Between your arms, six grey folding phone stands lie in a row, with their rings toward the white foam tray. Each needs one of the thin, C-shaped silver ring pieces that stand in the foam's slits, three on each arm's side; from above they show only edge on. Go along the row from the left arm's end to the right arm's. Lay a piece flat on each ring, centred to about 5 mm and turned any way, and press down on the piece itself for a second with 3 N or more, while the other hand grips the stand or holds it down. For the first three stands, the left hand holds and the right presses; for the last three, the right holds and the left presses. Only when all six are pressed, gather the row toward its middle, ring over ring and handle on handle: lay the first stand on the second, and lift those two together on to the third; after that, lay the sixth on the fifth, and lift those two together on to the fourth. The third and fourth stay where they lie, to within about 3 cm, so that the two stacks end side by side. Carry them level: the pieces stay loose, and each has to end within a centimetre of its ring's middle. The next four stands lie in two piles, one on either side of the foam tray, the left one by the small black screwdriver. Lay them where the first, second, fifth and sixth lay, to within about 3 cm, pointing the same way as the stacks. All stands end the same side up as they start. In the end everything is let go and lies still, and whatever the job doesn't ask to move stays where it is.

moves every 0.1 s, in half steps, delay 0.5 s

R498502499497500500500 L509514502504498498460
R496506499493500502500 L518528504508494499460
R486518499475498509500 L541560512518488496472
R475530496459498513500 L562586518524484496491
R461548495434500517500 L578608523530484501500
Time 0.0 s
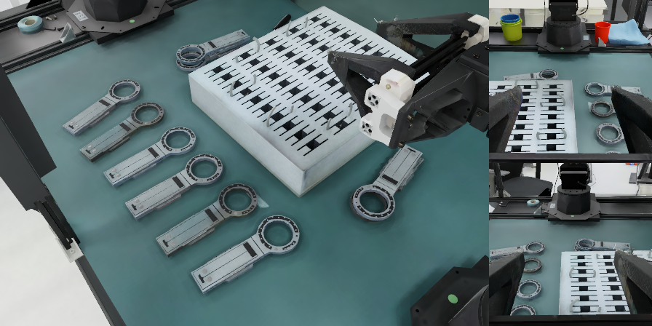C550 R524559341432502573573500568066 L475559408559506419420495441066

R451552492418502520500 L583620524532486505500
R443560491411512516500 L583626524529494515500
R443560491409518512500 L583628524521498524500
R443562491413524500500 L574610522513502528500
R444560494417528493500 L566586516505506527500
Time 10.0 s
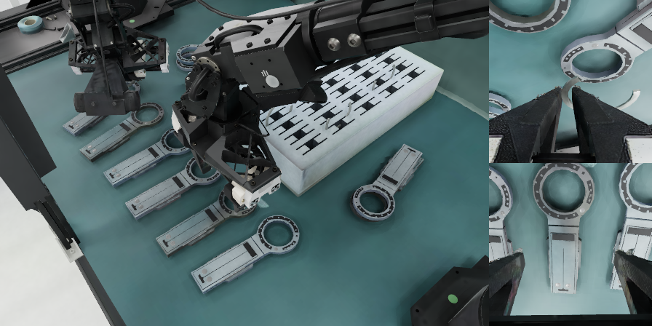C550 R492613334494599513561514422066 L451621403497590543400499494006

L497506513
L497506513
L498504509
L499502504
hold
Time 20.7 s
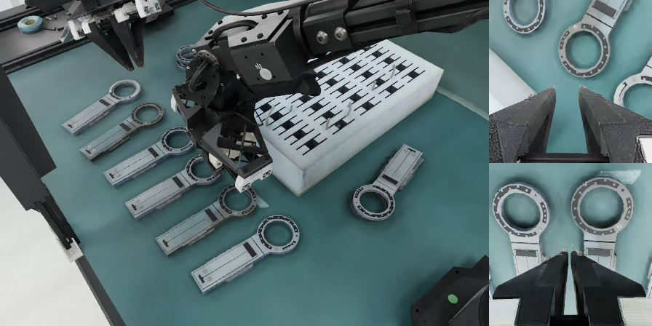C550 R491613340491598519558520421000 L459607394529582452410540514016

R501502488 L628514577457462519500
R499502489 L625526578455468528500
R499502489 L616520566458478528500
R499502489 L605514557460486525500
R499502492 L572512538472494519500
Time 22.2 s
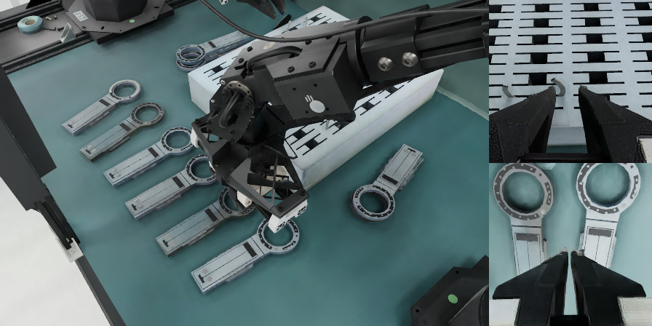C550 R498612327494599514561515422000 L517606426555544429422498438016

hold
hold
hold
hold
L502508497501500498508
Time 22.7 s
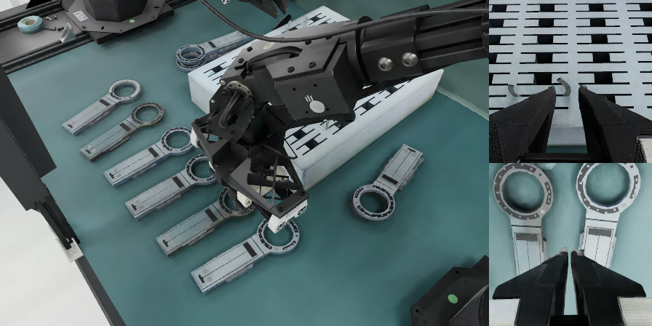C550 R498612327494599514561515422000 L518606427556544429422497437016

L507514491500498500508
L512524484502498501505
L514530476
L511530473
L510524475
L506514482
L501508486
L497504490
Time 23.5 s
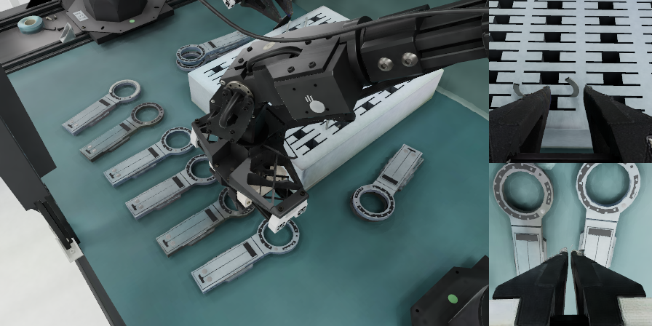C550 R498612327494599514561515422000 L520608427557544431424497435023

L495502491
L496500489
L493500489
L495500491
L498500493
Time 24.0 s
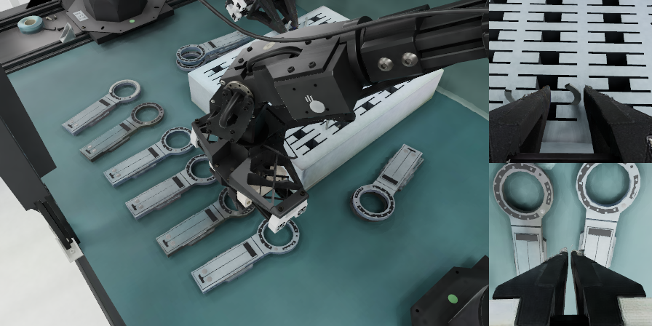C550 R498612327494599514561515422000 L522613424558544431424497435023

L497500495
hold
hold
hold
hold
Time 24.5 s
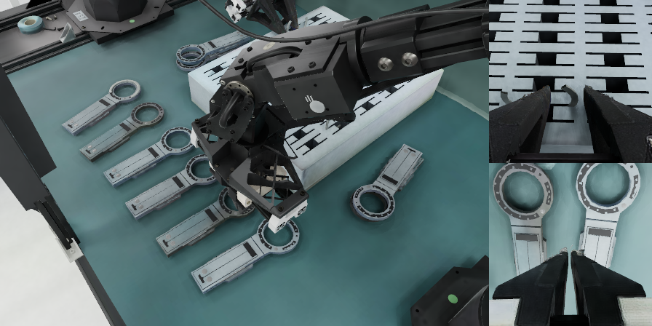C550 R498612327494599514561515422000 L522613423557544431424497435023

L499500502500500500476
L499500502500500500476
L499500502500500500489
L499500502500498500494
L502498501500498500494
L497502500500500500494
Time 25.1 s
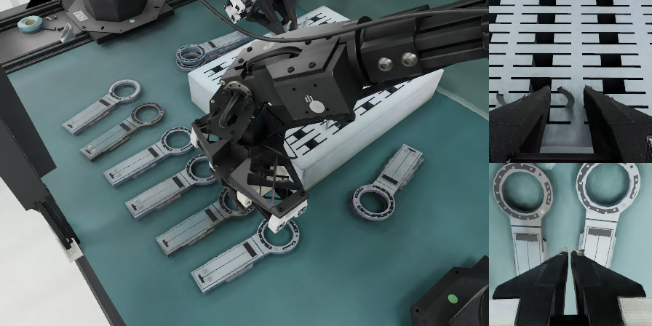C550 R498613327494599514561515422000 L522613423557544430423497436017

hold
hold
L498496499
L498492499
L500478500
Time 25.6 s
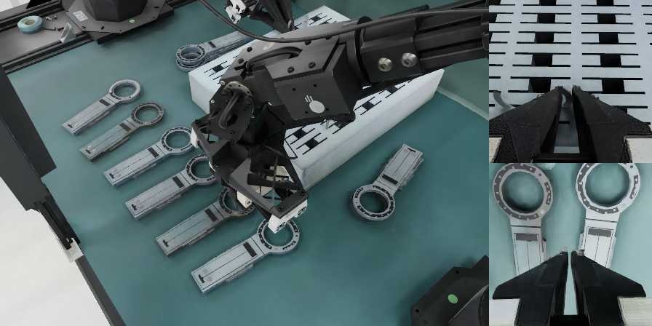C550 R498613327494599514561515422000 L522613423557544431424498435006

L498466499
L500454500
L502446501
L504452498
L506460499
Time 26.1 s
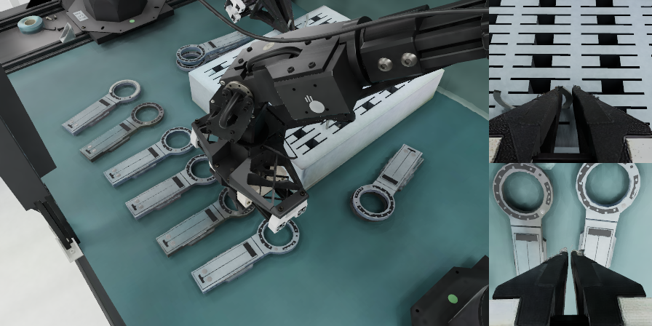C550 R498613327494599514561515422000 L522612423557544431424498436006

L486476486509498495495
L467484474518496494495
L426498449531500496495
L399506438538500500495
L378512429546506503495
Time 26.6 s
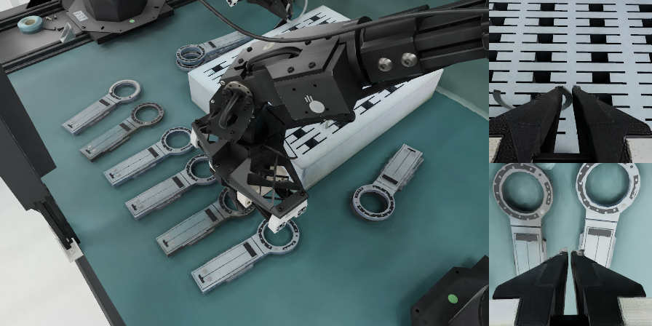C550 R498613327494599514561515422000 L521604423556545431424496436006

L369514427548508507495
L368518429551510512495
L370514429554510512495
L379516431560508521495
L388522432566504529495
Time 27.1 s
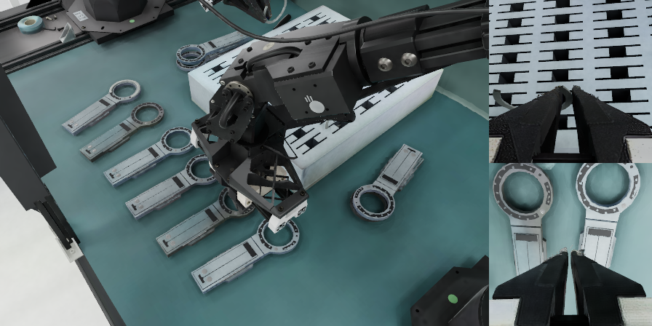C550 R498613327494599514561515422000 L508601414559555441424512436006

L396540441577496545495
L404550445582490557495
L409556451582486570495
L413556455582484577495
L431544461564488568495
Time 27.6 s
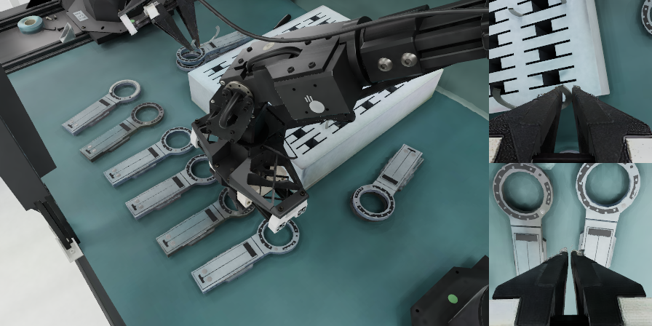C550 R498613327494599514561515422000 L478604399547581465416527452006

L451532469548490555495
L479514481525492533495
L496504492512494514495
L507496495503496505495
L508494496
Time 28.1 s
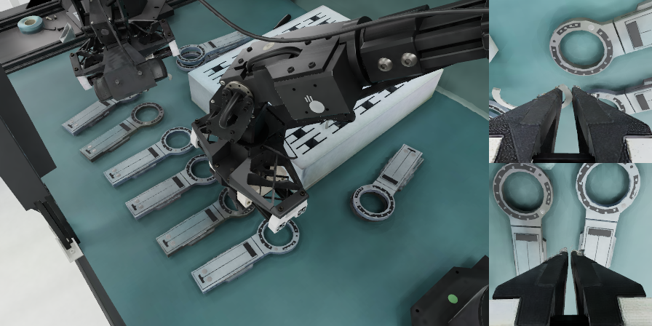C550 R498613327494599514561515422000 L456616388502597525408512462006

L511494496
L510494497
L508496499
L506498499
hold
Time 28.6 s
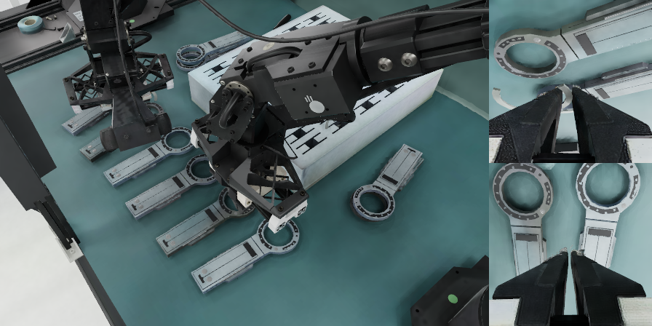C550 R498613327494599514561515422000 L450620386482590540409500459006

hold
hold
hold
L499506502
L498514503
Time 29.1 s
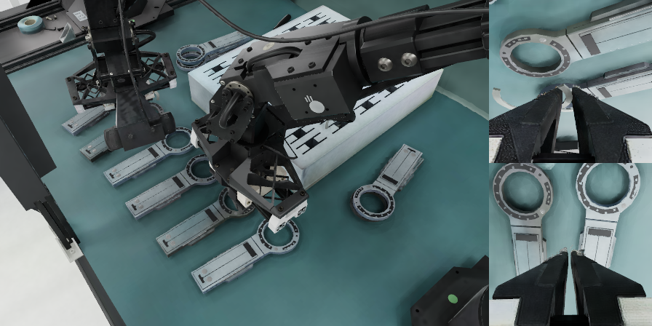C550 R498613327494599514561515422000 L451619385481590540409499459006

L498524506
L495532509
L493530512
L496528512
L496518512
L496512512
L496508512
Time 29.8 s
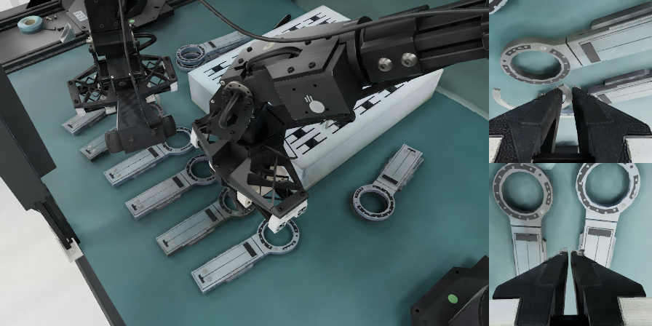C550 R498613327494599514561515422000 L452621384482590539409499459006

L497508510
L496506512
L497506510
L497504508
L498502503
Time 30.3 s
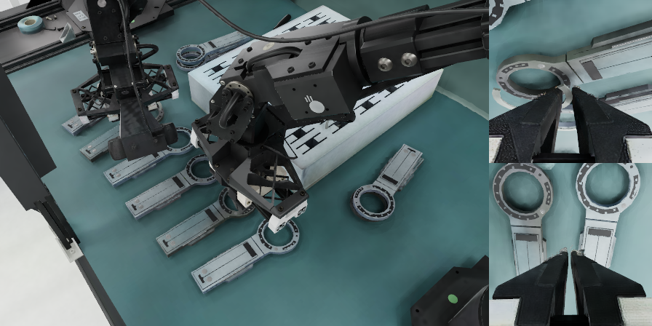C550 R498613327494599514561515422000 L451624385482590539409499459006

hold
hold
hold
L499500502501500498514
L499500502501500498511
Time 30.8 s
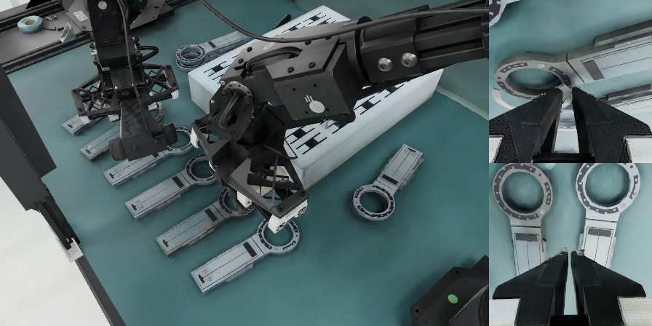C550 R498613327494599514561515422000 L451625386481590540409500459006

L498500499498500499508
hold
hold
hold
L500494500
L500488497
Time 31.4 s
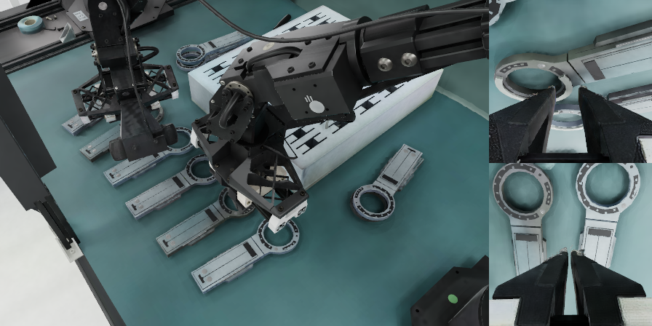C550 R498613327494599514561515422000 L451625386481590540409500459016

L500476497496506499500
L500464497490512497500
L496456492472530496500
L493458489459546494500
L488464483446562491500
L485474480439572490500
R490500515 L483482466447582489500
R481500528 L482488455456586485500
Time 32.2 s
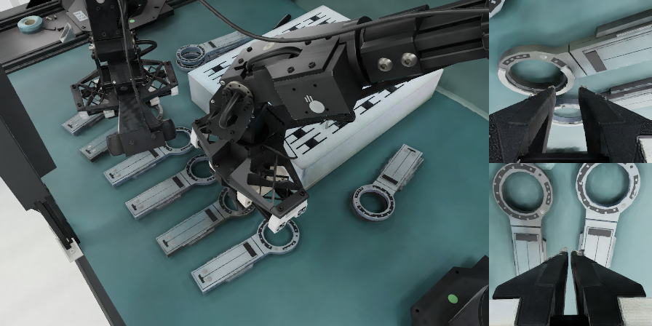C550 R498613327494599514561515422000 L451623386484591538407499462016

R456494562502504501500 L476496440471592482500
R441492591503508502500 L474500429479594478500
R427492616505508504500 L473508431486586479500
R420490631506508505500 L478514431489574481500
R417488635509506507500 L486516446493550487500
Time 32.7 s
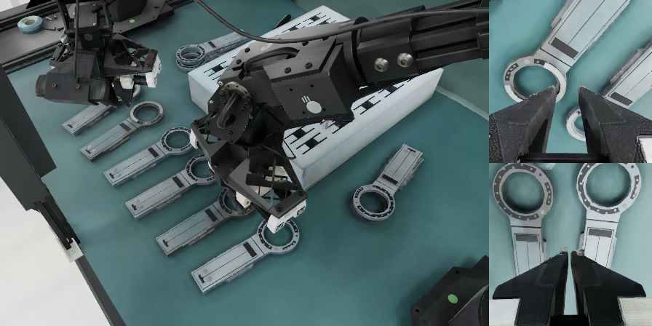C550 R498613327494599514562514422000 L450619381500600506401499515016

R415484637511504509500 L491516460495532491500
R415484637513502510500 L495512473497516495500
R415482637514502511500 L496506479496508499500
R419484629516502512500 L496500482
R424484623517502514500 L497498485
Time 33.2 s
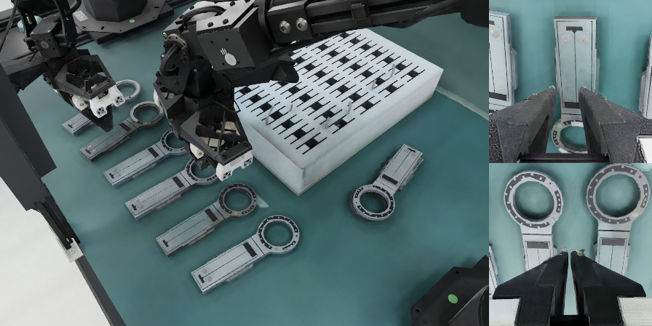C550 R483613347494599516558516420000 L445620368511599490431515570016

R439490597516500512500 L498498486
R452492577513500510500 L498496486
R470492548509500507500 L499498489
R485490532505500507500 L498498493
R494482521505500507500
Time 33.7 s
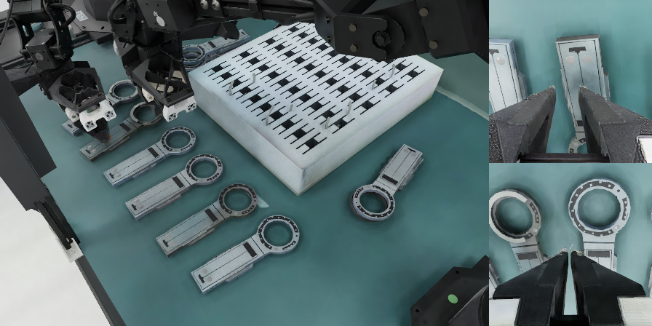C550 R464613375489596524556526421000 L444623365513598487438518577016

R498476516505500504500
R499474514505500504500
R497472513503500505500
R500474513503500505500
R500472513506502505500
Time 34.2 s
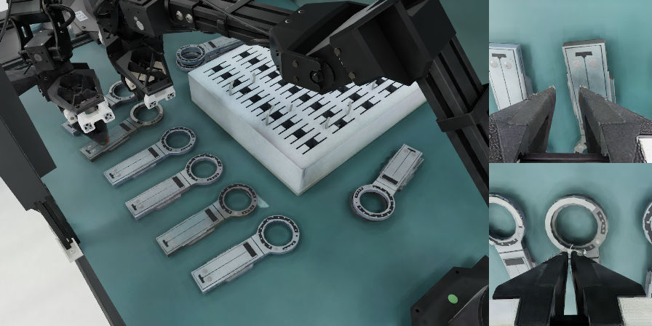C550 R456617385486595528555531423000 L444622364513598486439519577016

R500476513505502504500
R499476507
R498478503
R497482500
R497484500
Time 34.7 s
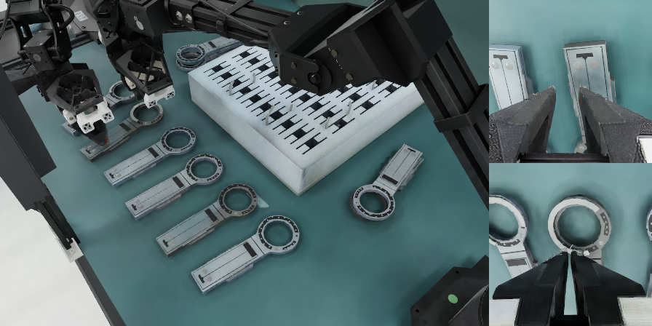C550 R456617386485595528555532423000 L444622363513598486439519577016

R499492502
hold
hold
hold
hold
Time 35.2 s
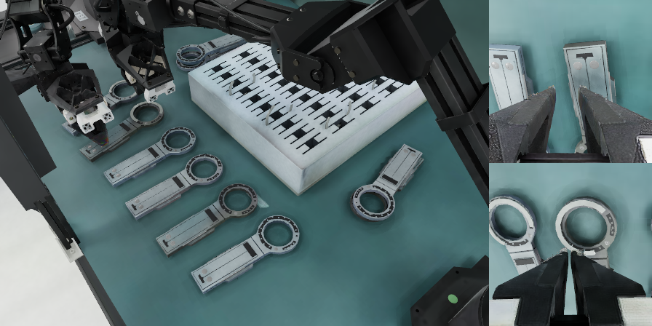C550 R456615387484594530555533423000 L444622363513598486439519577016

R505508504 L498504499
R511516509 L498508499
R520538516 L496516499
R531554522 L494520501
R531558519 L496520502
R526560513 L498520506
R517558501 L500516510
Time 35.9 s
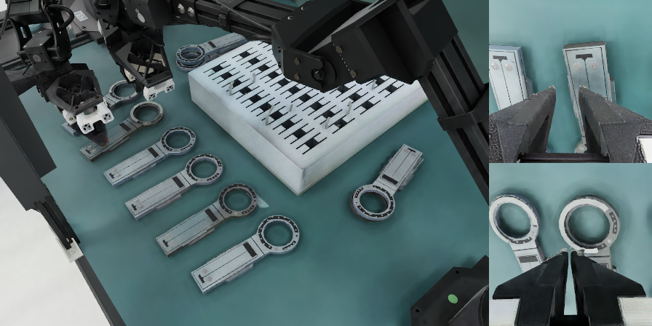C550 R455614388483594530554534423000 L444623363513598486439519577016

R511558493495498496500 L501512511
R510558487495498496500 L501510511
R508556483495496493500 L500512513
R510552485495496493500 L500510513
R510546487495498493500 L501510511
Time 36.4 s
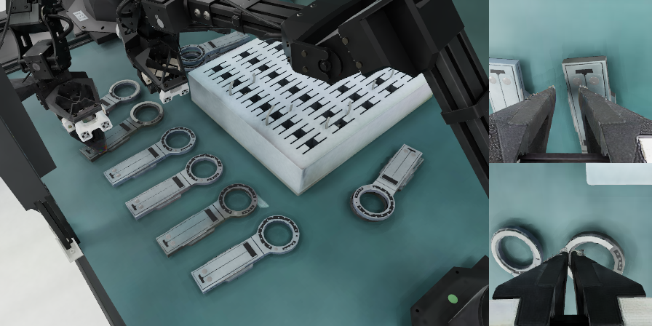C550 R460620393482593532552537423000 L443625362512598485440520577016

R510544487495498493500 L501510511
R509540489495498493500 L500510513
R509540489495498493500 L500510513
R507538491495498493500 L500510510
R507538491495498493500 L500512513
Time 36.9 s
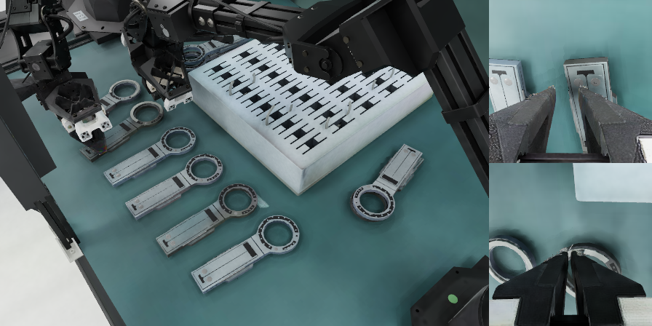C550 R460624393481593532552537423000 L443625362513598484440520577016

R506532489495498496500 L500510513
R505518491 L500510513
R503518492 L500510513
R503516492 L500510513
R505516494 L500510513
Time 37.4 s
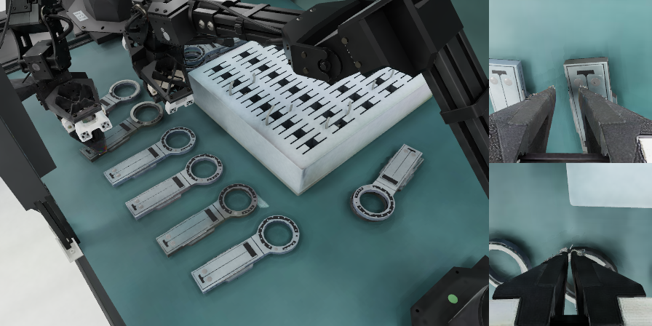C550 R461626393482593532553536423000 L443625362513598484440520577016

R503516492 L501510511
R505516494 L500512513
R505516494 L500510513
R505516494 L500510513
R503518492 L500510513
R505516494 L500510513
R503516492 L502510514
R505516494 L500510513
R503516492 L500510513
R505516494 L500510513
R502516491 L501510511
R503516492 L500510513
R505516494 L500510513
R506518492 L500510513
R505518491 L500510513
R502512494 L500510513
R502506494 L500510513
R500488497 L500510513
R497472498 L500510513
R504454488497500498500 L500502513
R511442476497502498500 L501496511
R529438444494502495500 L500478510
R547444415489504494500 L502458507
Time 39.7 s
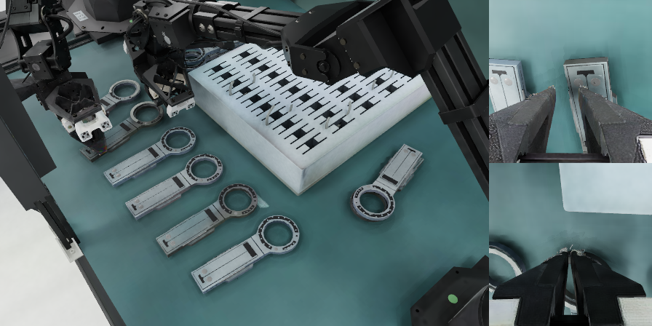C550 R461627392483593531554535423000 L443625362513598484439520577016

R557458385488502493500 L502448501
R567470369486502492500 L502442494
R569476363489502491500 L505454494493496499500
R572482363489502491500 L507466495492494501500
R576484364491502493500 L522466502479482507500
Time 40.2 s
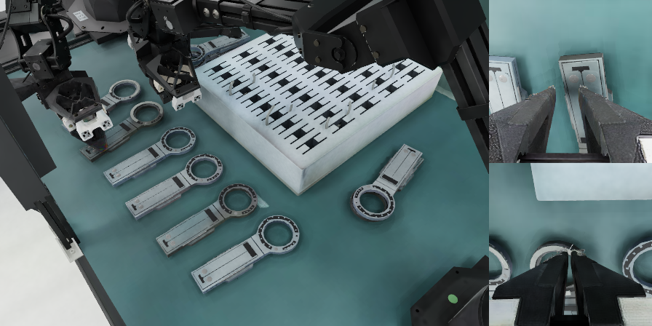C550 R467621386488596526554528421000 L443625363513598487439518577016

R578490365492500494500 L540464511469470511500
R578492365492498497500 L566458526452450516500
R579494364494496498500 L582454534443438521500
R579496364496494499500 L590450538436432521500
R581498365497492500500 L592450539434428519500
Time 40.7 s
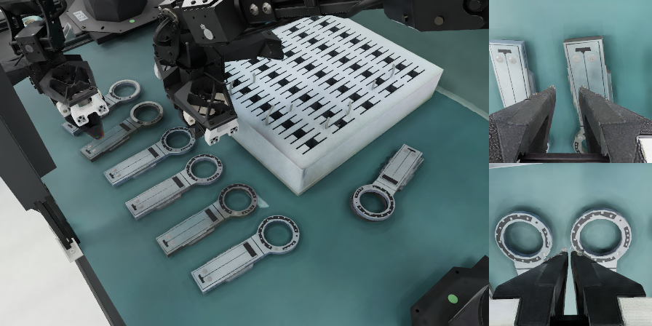C550 R483616359496598517554517417000 L443618363512598486438519576016

R572502379497490500500 L591452543435430515500
R566504394499488502500 L589454542436432513500
R545506426500492500500 L591466546439432516500
R527510453498494499500 L594474546440434514500
R517512475 L594494548445436515500
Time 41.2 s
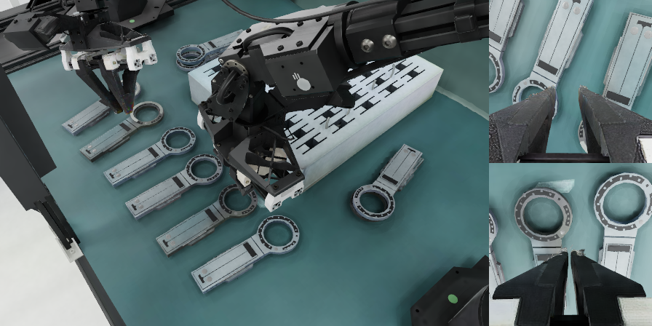C550 R501613331496599514556514418000 L457609369512588453411530535016

R510512487 L594508551449438516500
R506512492 L583520547459448513500
R503512492 L573524542469456511500
R503512492 L551520532479468507500
R503510492 L534518524489478504500
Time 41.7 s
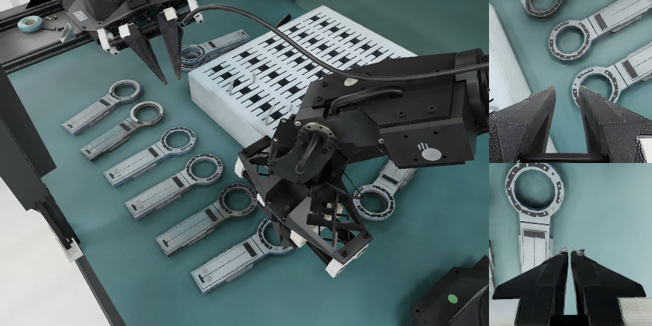C550 R511611314492599515561516422000 L476602378534561428406520472016

R503512492 L516516518495488503500
R501508496 L509514515500494503500
R501506498 L506514515
L506512512
L503512512
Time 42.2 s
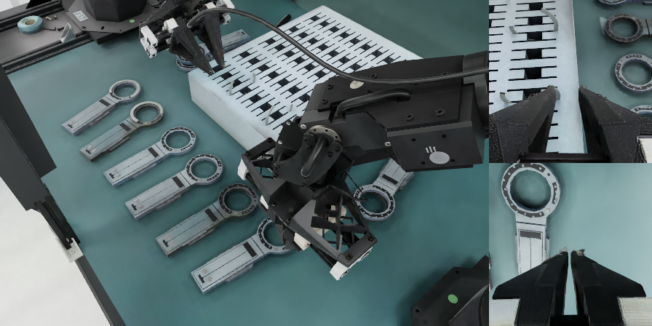C550 R512611313492599514561516423000 L491604384554544428420500440016

L503514512
L503508510
L502506507
hold
hold
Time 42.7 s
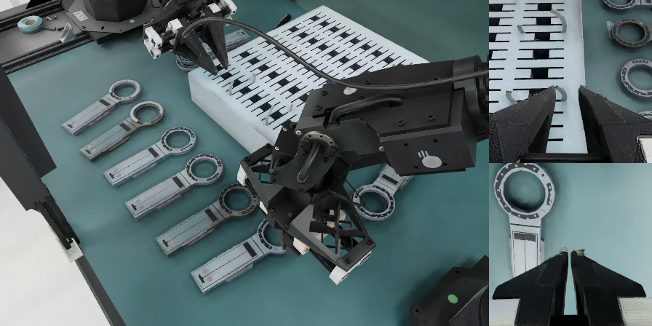C550 R512613313494599513561514422000 L492604385556543429422498438016

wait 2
L504506495500498500508
L506512489500498500508
L512520481498498499505
L518522471
L519516469
L516510470
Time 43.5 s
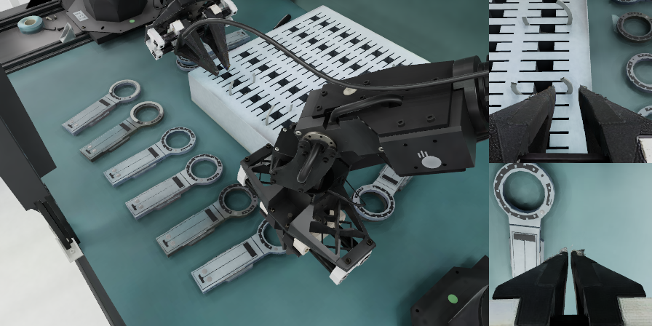C550 R512613313494599513561514422000 L492606387556544430423498437018

L511502476
L509494482
L505492487
L504490488
L503492490
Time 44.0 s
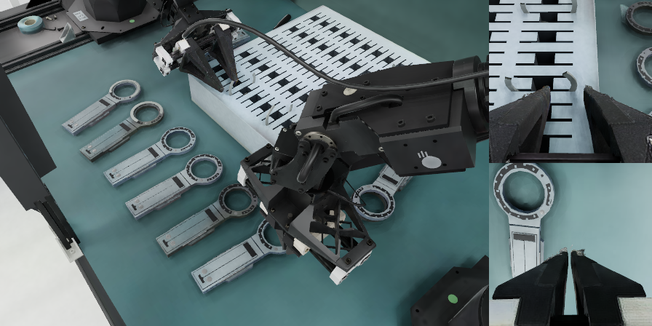C550 R512613313494599513561514422000 L495612384557546432424498435024

L504490488
L504490488
L502492491
L499496494
L500496497
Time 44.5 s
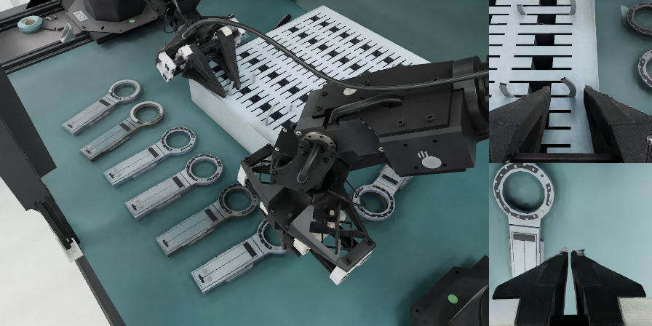C550 R512613313494599513561514422000 L495614383557545431423498436024

L500496497
hold
hold
hold
hold
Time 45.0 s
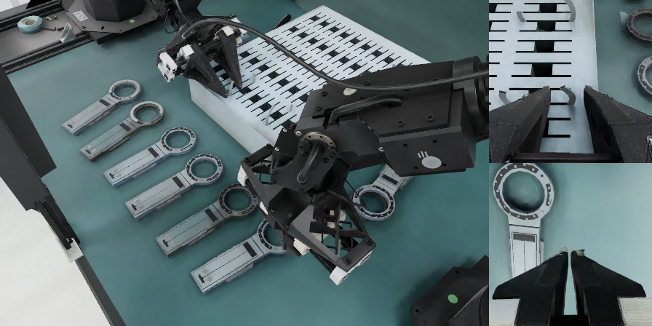C550 R512613313494599513561514422000 L496613382557544431424498436024

L498498499500500500476
L498498499500500500476
L500498500500500500489
hold
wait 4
L502496501
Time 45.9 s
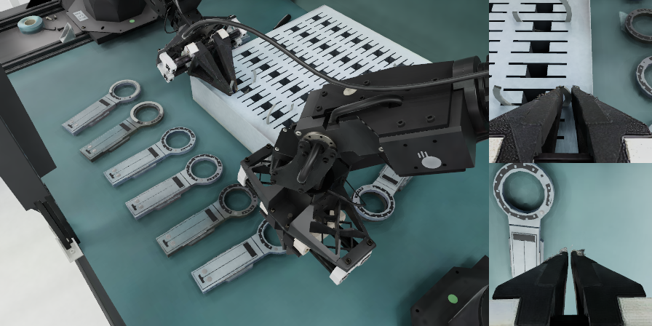C550 R512613313494599513561514422000 L496613382557545431424498436005

L500490500
L501478498
L502468501
L500458500
L502452501
L501458498
L500468497
L487484490507504508496
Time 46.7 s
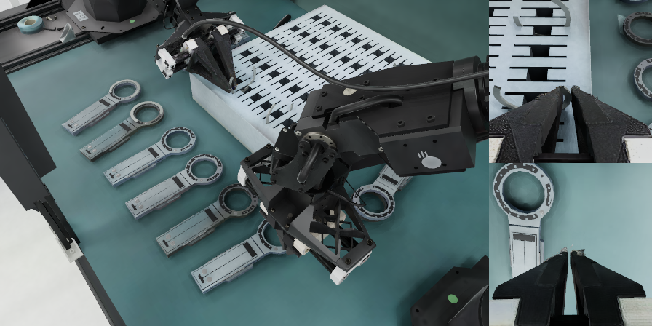C550 R512613313494599513561514422000 L496610382557545431423498436005

L477496484513510515496
L454504471526518528496
L439508465536522538496
L425510459547526544496
L422514459554528545496
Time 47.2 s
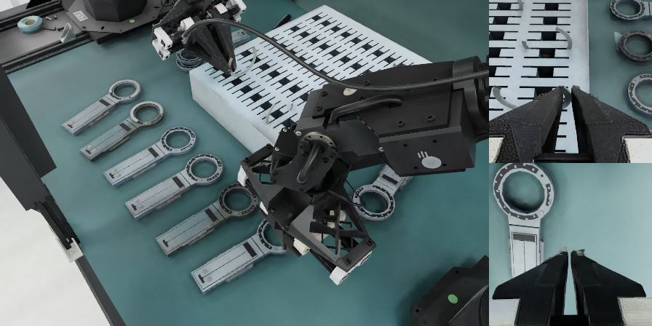C550 R512613313494599513561514422000 L496602382557545431424498436005

L429524464564526545496
L435536469571524546496
L448546479578520543496
L454554484585518541496
L461558488588514536496
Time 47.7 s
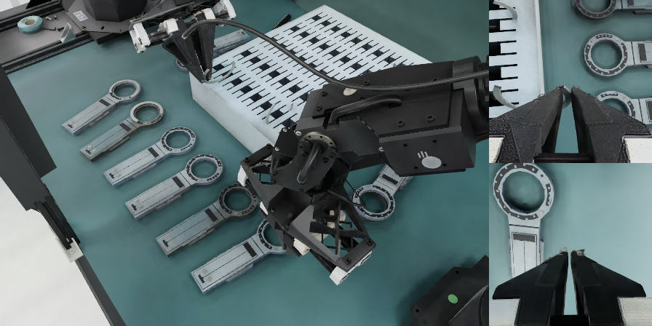C550 R512613313494599513561514422000 L484603376532573439416492446005

L463556489591512533496
L468548492579510526496
L474536495566508519496
L485520496540506511496
L490508500523504506496
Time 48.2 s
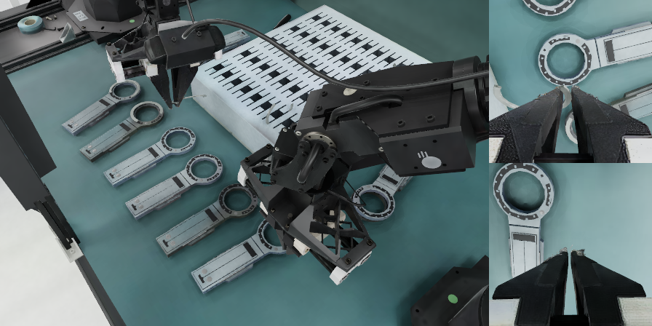C550 R512613313494599513561514422000 L472611371496599489411492455005

L497500498509500502496
L496498499
L496498499
L496498499
L496498499
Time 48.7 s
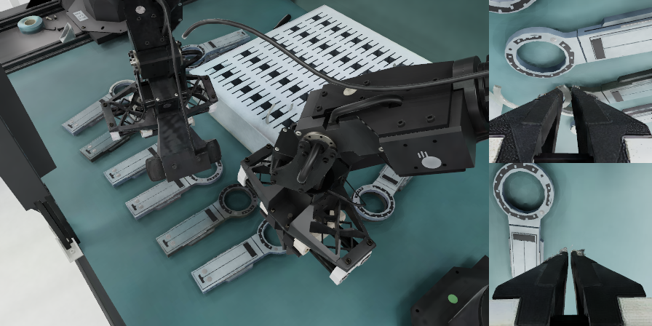C550 R512613313494599513561514422000 L467619370482591537409499458005

hold
hold
hold
hold
hold
hold
